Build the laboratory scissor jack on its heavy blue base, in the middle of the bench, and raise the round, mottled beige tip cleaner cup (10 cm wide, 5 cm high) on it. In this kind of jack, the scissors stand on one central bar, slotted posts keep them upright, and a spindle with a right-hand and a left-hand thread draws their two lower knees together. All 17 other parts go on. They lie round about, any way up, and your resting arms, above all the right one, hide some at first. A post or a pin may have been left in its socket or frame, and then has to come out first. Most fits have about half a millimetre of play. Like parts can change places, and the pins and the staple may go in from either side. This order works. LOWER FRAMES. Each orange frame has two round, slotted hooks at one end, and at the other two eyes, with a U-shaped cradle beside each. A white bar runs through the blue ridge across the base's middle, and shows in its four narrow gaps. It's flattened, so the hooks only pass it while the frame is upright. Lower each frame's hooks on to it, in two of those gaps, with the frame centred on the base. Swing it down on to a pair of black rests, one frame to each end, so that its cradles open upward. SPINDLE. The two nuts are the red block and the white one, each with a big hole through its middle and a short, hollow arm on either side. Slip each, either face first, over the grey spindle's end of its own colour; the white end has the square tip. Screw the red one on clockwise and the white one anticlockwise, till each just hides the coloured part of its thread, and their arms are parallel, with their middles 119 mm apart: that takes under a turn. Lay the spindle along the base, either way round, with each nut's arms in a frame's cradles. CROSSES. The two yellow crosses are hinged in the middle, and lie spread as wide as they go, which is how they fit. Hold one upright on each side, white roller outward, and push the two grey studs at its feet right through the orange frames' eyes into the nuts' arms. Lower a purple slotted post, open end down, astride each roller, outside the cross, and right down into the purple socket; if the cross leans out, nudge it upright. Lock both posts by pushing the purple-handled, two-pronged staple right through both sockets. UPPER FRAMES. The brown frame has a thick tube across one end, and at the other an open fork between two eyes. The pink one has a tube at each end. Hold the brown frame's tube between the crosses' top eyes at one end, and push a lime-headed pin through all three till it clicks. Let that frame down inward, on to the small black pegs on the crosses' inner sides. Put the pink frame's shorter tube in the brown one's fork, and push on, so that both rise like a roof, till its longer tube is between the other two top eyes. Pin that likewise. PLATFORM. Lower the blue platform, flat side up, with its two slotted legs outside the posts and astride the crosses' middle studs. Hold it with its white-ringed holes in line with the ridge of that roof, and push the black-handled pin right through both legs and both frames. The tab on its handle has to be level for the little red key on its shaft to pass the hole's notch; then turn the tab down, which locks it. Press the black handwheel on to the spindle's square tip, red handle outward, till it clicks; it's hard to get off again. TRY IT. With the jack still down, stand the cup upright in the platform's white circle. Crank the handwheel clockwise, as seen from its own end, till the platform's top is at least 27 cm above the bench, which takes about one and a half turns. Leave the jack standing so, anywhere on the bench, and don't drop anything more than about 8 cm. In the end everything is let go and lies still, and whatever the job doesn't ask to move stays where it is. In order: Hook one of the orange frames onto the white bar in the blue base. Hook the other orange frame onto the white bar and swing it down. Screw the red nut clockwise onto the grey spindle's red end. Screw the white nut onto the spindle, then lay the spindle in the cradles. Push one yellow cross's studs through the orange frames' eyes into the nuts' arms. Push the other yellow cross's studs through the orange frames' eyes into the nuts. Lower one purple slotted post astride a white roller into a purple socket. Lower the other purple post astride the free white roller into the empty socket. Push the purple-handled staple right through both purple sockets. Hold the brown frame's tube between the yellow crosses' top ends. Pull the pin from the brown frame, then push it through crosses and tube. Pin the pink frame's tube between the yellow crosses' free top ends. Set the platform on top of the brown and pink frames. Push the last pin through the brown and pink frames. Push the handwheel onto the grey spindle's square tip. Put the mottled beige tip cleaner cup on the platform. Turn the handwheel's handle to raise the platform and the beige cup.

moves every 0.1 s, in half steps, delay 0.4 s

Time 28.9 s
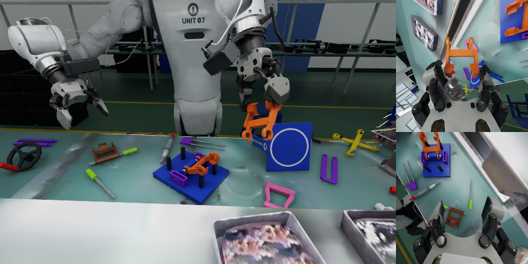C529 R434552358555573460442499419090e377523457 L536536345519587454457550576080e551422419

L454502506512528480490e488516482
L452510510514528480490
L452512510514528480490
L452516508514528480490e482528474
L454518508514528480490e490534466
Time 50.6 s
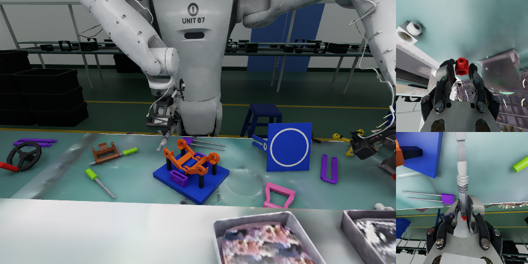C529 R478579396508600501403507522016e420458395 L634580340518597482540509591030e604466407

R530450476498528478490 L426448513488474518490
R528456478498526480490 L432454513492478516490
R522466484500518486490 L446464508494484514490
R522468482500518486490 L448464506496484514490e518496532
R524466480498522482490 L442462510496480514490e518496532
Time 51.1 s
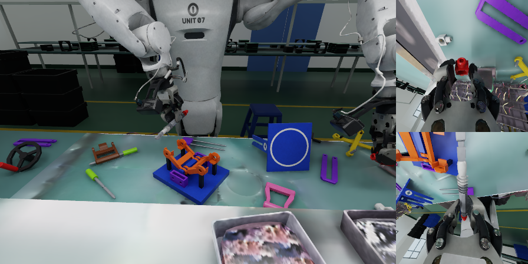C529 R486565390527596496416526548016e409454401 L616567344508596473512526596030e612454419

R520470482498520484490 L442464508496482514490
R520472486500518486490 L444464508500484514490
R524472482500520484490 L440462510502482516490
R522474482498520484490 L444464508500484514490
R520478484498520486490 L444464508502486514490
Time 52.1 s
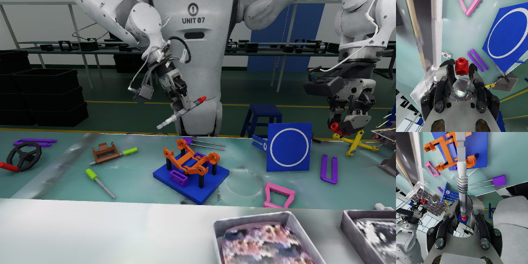C529 R496552381548586481449545574016e400455406 L587550351491596475470522593030e615447430

R520486486500518486490 L440470512512490514490
R522488484500522484490 L436470513514492516490
R522488488500520486490 L440472510512494516490
R520492490502518486490 L442474510514496516490
R524492486500520484490 L438474514516496516490
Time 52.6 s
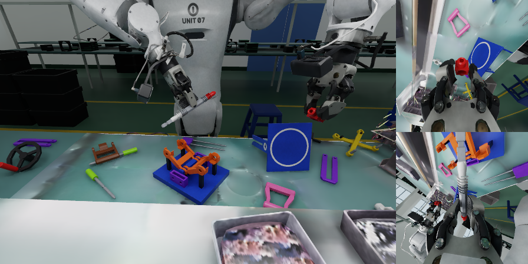C529 R501548376554579471470550581016e399458405 L571543355479596483457506590030e613445429

R522494488500518486490 L444476510514496514490e488500484
R522496490500518486490 L442478512516500516490e488504478
R524496486500520484490 L436478515520502518490
R522498490502518484490 L444482512516502514490
R522500488502520484490 L444484512516504514490
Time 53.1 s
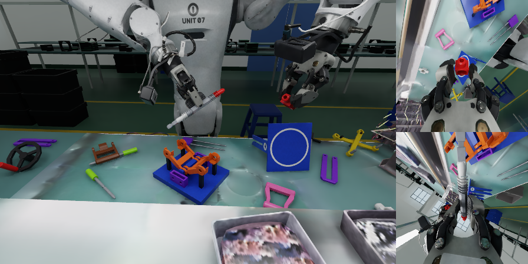C529 R507546372558571460493553585016e400463402 L555536359465593495452487587030e608442425

R522502486500520484490 L442486514518506514490
R520502490500516488490 L450490510516506512490
R514500494500510492490 L470494506510504508490e496516482
R518502490500514488490 L488498500e506516492
R522504484500520484490 L496498498
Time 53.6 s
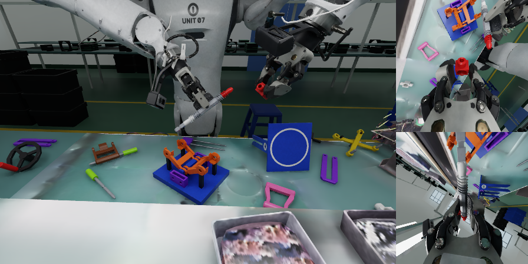C529 R512546368559563449517552584016e403469398 L539531363451586511458465584030e604442419

R522506490502516486490
R518506492500512490490
R514506492500512490490
R514504494500510492490
R512504494500508492490
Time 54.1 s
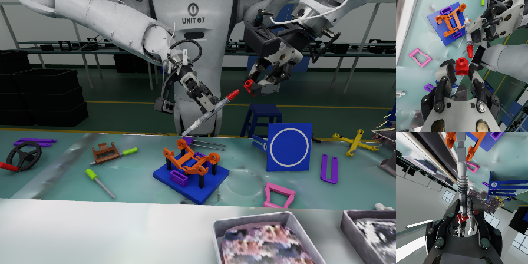C529 R516547365557557441534549580016e408476395 L535530364448584516461460583030e603444416

R512504494500508492490
R512504494500508492490 Le510512500
R512500494498506494490 Le510512500
R506498496
R504496498
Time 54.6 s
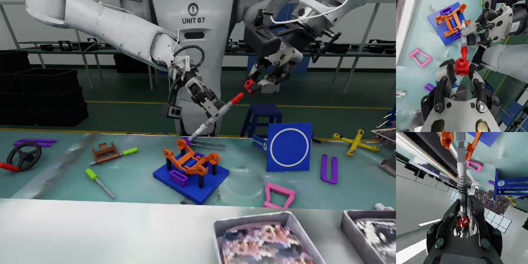C529 R518550363554554436545546576016e412481392 L535530364448584516461460583030e603445416

R502496498
R502494498
R502494498
R502494498
R502496500
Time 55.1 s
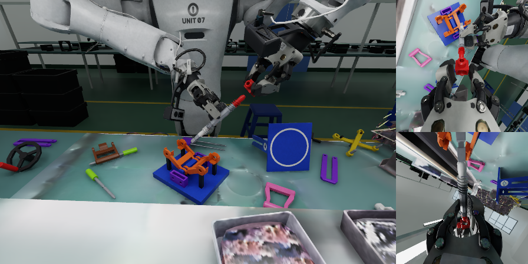C529 R519550362554552434548545575016e413483392 L535530364448584516460460583030e604446416

hold
hold
hold
L498502498498502500490
L496502494498504500490
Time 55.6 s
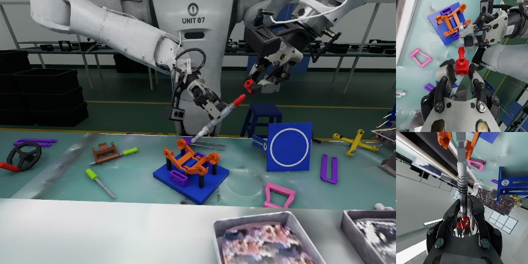C529 R519550362554552434548545575016e413483392 L535530364448584516461460583030e604446416

L494500496
L494502500
L488508502
L484514502
L484514504e502514490
L490508504e506514494
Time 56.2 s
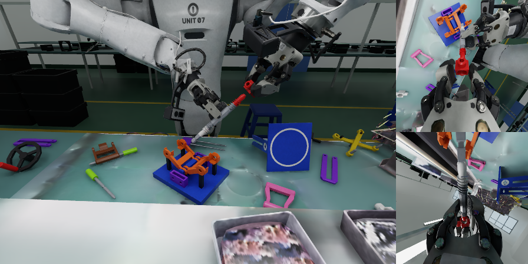C529 R519550362554552434548545575016e413483392 L535530363448584516462461584030e604446415

L492506504
L492508502
L488510502
L488510502
L490510504
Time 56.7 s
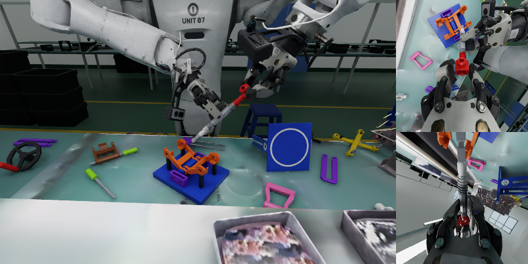C529 R519550362554552434548545575016e413483392 L532533363448584516462461584030e603448413

L494506504
L496502504
L496500502
L496500502
hold
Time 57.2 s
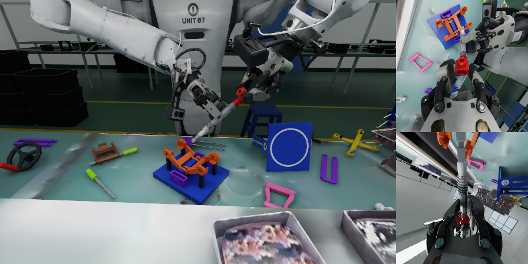C529 R519550362554552434548545575016e413483392 L531535363448584516462461584030e603449412

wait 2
L498500502
L498500502502498500490
L496504502
L494508500
L494508500
L494508500
L492510500
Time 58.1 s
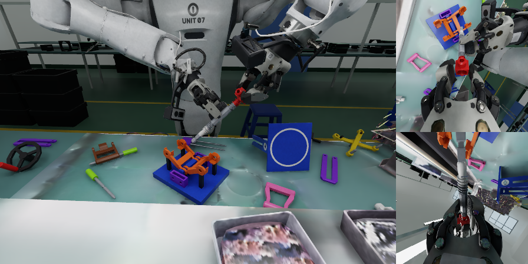C529 R519550362554552434549545575016e413483392 L530535364448584516461460583030e602449412

L494508500
L496504500
hold
hold
hold
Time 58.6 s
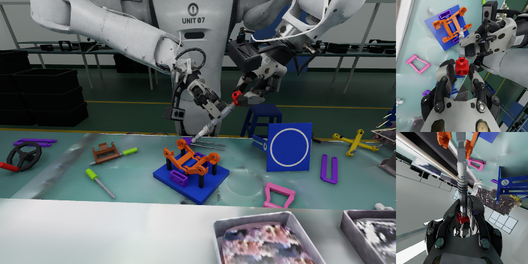C529 R519550362554552434548545575016e413483392 L528537364448584516461460583030e601449411

hold
L500500500490512500490
L500502500478524500490
L500500502476526502490
L500500502476526502490
L500498502476526500490
L500498502476526500490
L500498502476526500490
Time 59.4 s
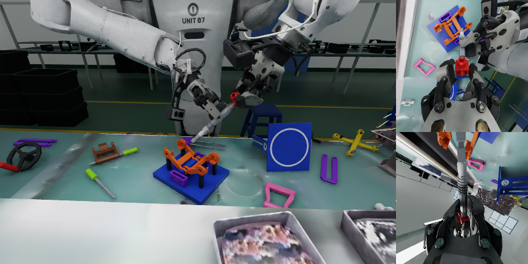C529 R519550362554552434548545575016e413483392 L528538364450586513473471592030e602450412

L498500502476526502490
L498500502476526502490e526522512
L500500502476524502490
L498500502476526502490
L498500502476526502490
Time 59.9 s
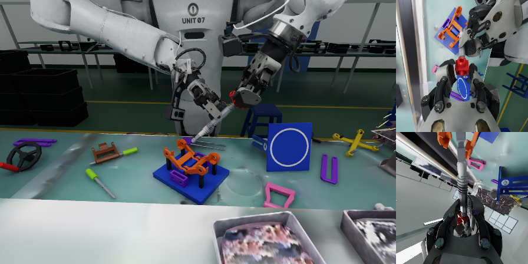C529 R519550362554552434548545575016e413483392 L528538363452588504498494600030e606452414

L498500502476526502490
L500500502476526500490
L500498502476524500490
L500498502476524502490
L498500502476526502490
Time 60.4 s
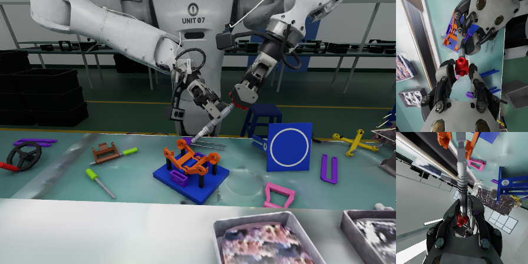C529 R519550362554552434549545575016e413483392 L528538363451587496523517596030e612457418

L498500502476526502490e508498514
L498500502476526502490e508494514
L500500502476526500490
L500498502476524500490
L500500502476524502490
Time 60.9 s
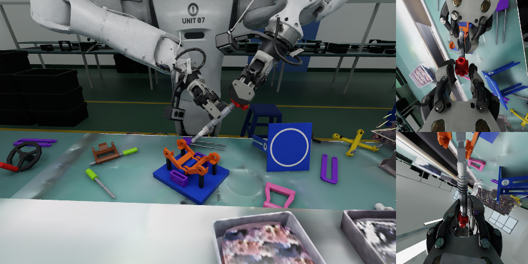C529 R519550362554552434549545575016e413483392 L528538363449585488545539581030e616461421

L498500502476526502490
L498500502476526502490
L498500502476526502490
L498500502476526502490
L498500502476524500490
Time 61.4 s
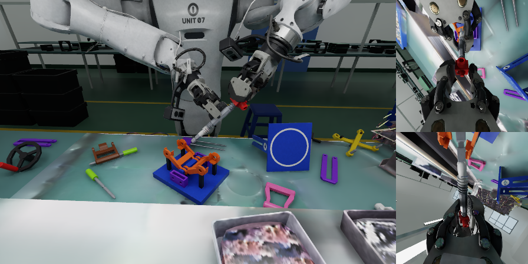C529 R519550362554552433549545575016e413483392 L528538363445581481562555556030e619462425

L498500502476524500490
L498500502476526502490
L500500502476526502490
L500500502476526502490
L498500502476526502490
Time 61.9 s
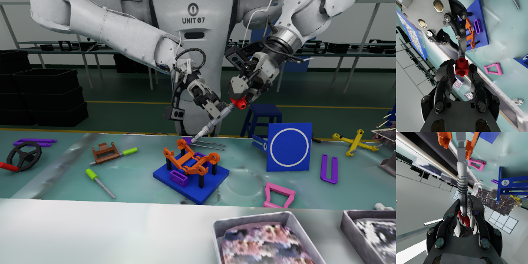C529 R519550362554552433549545575016e413483392 L528538362440576477572564526030e621464428

L498500502476526500490
L500500502476526500490
L500498502476526502490
L498500502476526502490
L498500502476526502490
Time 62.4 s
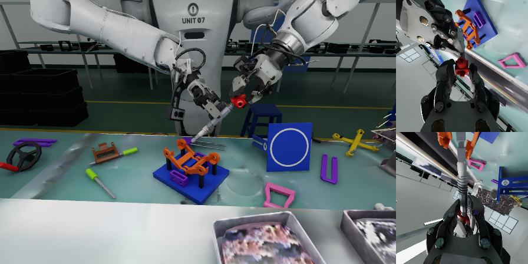C529 R519550362554552433549545575016e413483392 L527538362434571475574567491029e622465430

L498500502478526502490
L498500502478524502490
L498500502476526502490
L500498502476526502490
L500498500476526502490
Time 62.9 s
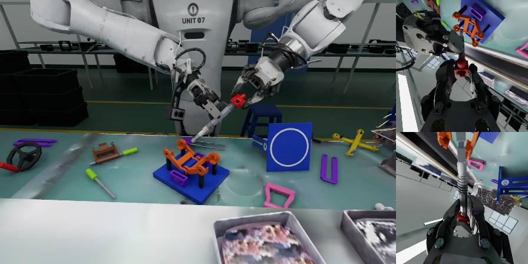C529 R519550362554552434549545575016e413483392 L527538362427565477567561458029e623466431

L498498500486514502490e496494494
hold
hold
hold
hold
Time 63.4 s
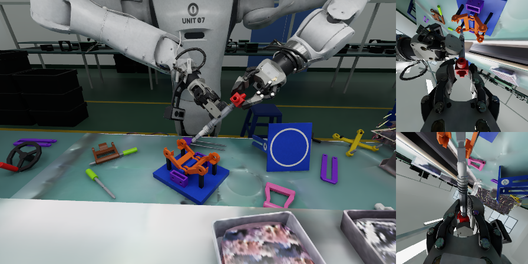C529 R519550362554552434548545575016e413483392 L527538362422560481555551434029e623467431

L498498500500500500514
L498498500500500500512
L500500500500500500509
hold
hold
hold
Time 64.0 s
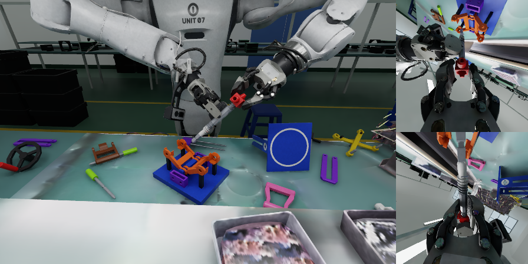C529 R519550362554552434548545575016e413483392 L527538362422560481555551434039e623466431

hold
L514486498
L528472498
L548470490504496498500
L562476484508492496500
L550482484506492498500
L546506478510488496500
L552528474516484492500
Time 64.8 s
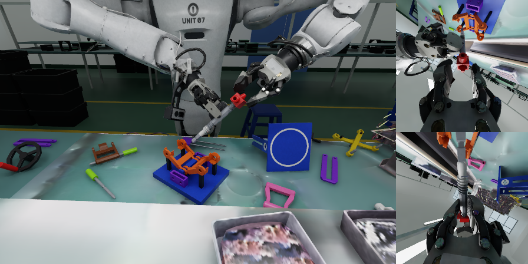C529 R519550362554552434548545575016e413483392 L532534362423561482556551435040e624466433

L552534474516484490500
L550536474514486490500
L554540474516486488500
L554540474516486488500
L554538474514484488500
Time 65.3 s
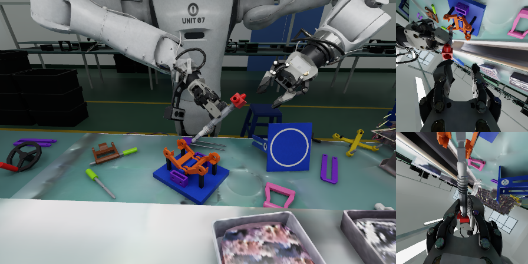C529 R519550362554552434548545575016e413483392 L546536356428567480565554447040e625466436

L556540474514484486500
L554540474512486486500
L554538474512486486500
L556540474512486484500
L554538474510486484500
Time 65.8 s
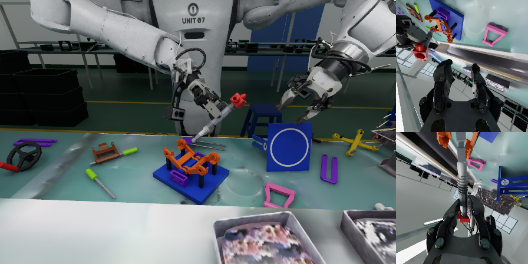C529 R519550362554552434548545575016e413483392 L560546349439577480577552464040e623465431

L554540476508486484500
L556540474508486484500
L554540476508488484500
L554540476506488482500
L556540474506488482500
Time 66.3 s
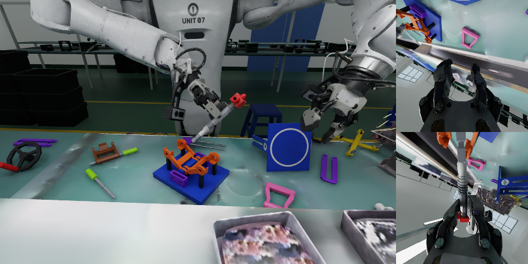C529 R519550362554552434548545575016e413483392 L574555342453586480587543478040e619465425

L554538474504490482500
L556540476504490482500
L556542476502490482500
L556540476502490482500
L556540476500492482500
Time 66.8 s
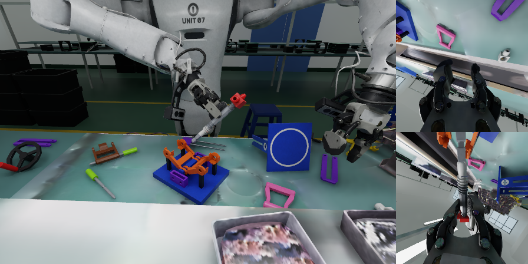C529 R519550362554552434548545575016e413483392 L588564335468593480595530490040e615466418

L556540474498492480500
L550538478500494482500e470512468
L530524488502496490500e476506474
L528518490500498490500
L528520488498498490500
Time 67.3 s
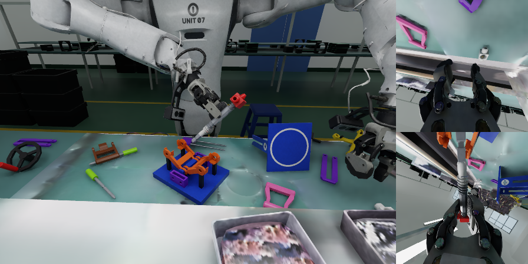C529 R519550362554552434548545575016e413483392 L602573328486596477599514498040e610469411

L526520490498498490500
L520516492500498492500
L516514494
L512512496500500496500
L510510496498498496500e486498488
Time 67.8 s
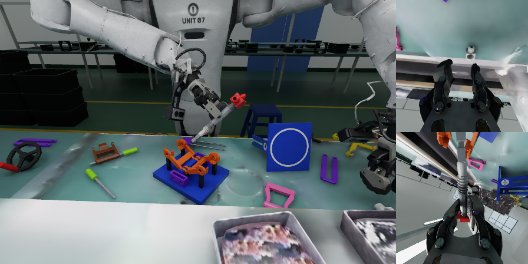C529 R519550362554552434548545575016e413483392 L610578324495597476600505500040e606472406

L508510496e484498488
L512506496500500496500
L512506494500500496500
L506508498
L502506500
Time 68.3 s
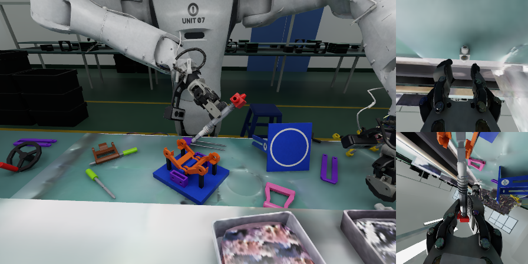C529 R519550362554552434548545575016e413483392 L613581323498597475600502501040e603474404

L500504502
hold
hold
hold
hold
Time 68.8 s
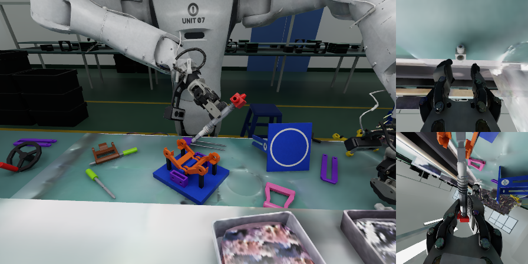C529 R519550362554552434548545575016e413483392 L615581322500597474600500502040e602475403

hold
L496520498
L494532496
L496534496
L498518496
L500514496
L500514494e482508488
L500516494e480508488
L506514498
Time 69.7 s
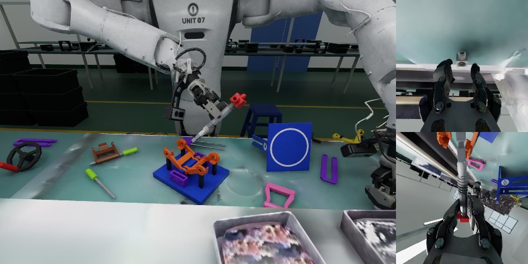C529 R519550362554552434548545575016e413483392 L614588322500597475600500501040e600479401

L506512498
L502512498
L500508496
L500506496
L500504494
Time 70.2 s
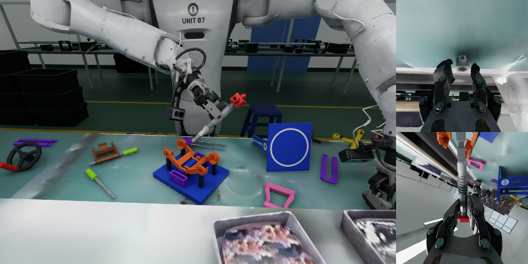C529 R519550362554552434548545575016e413483392 L614591321500597475600500501040e597482399

L500502496498500500460e488498494
L498500498500500500460e490496494
L504498500500502498471
L504496498500500498471
L502498498500500500471
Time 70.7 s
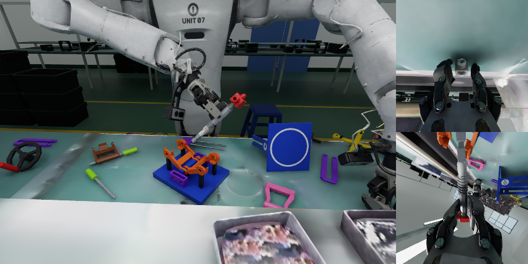C529 R519550362554552434548545575016e413483392 L613593321500597474600501502030e596484399

hold
hold
hold
hold
R496496496488492500490
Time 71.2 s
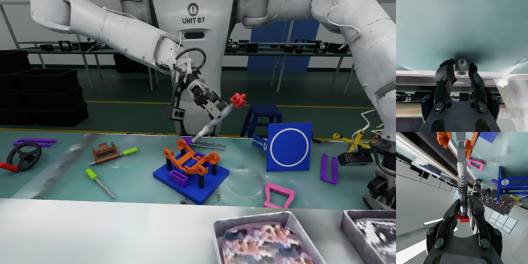C529 R519550362554552434548545575016e413483392 L614593321500597475600500501030e595484398

R492492492474482500490
R488492494470478502490
R486494494470480502490
R488494494470480502490
R488496492470480502490
R488494492470480502490
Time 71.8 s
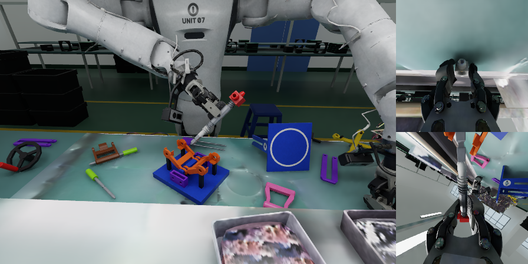C529 R518548361561542432541557572016e411482392 L614593321500597475600500501030e595484398

R486494492470480504490 Le490492494
R488494492472482504490 L504470504500498500490e496464498
R490496490474482504490 L514438504500496496490
R492496494480486504490e482508508 L512434500
R490496492482488504490e478510510 L526448514496488502490
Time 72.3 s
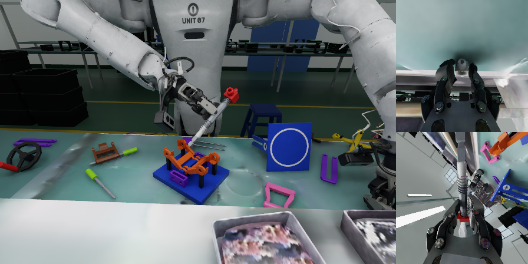C529 R516546359573524436527576560016e408480394 L613593321499597475600501502030e596482399

R492494494482488502490 L544456526496478502490
R494496494482486504490 L552458530496474502490
R492496494480484504490 L548462532496474504490
R490494492476484504490e484506508 L550466538496472504490
R492496492480488504490e482510508 L542472532496474502490
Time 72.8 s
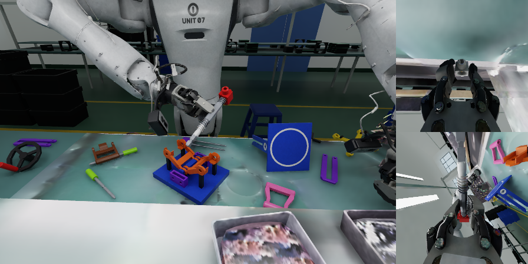C529 R514544358581514443517587546016e405480395 L620580324503596474599499510030e599471401

R492496494480488504490 L540474536496474502490
R494492496476484504490 L544472544496470504490
R492496494482488506490 L538478538498476504490
R494494494482486506490e488504506 L532478538498474504490
R496492496476480506490e486506508 L538476548498468504490
